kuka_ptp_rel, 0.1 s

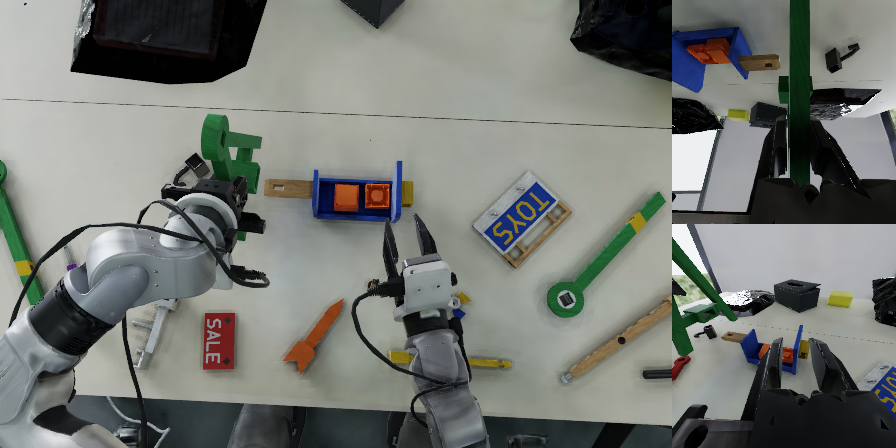R joints -6 -4 20 -33 3 34 -8, 327 -42 110, 96 27 -12, 27 -96 1, 27. L joints -67 72 -42 -13 51 -43 -61, 348 158 148, 68 -5 -73, 4 100 -3, 16. Camera 145 19 834, 24 2 -97, 10 -100 0

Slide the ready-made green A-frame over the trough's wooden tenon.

R: PTP_REL {A1 -0.38, A2 -1.55, A3 0.09, A4 -0.03, A5 1.10, A6 -0.11, A7 -0.89}
R: GRIP(27.7)
L: PTP_REL {A1 -0.46, A2 0.01, A3 -0.07, A4 0.08, A5 -0.31, A6 -0.25, A7 0.03}
L: GRIP(0.0)
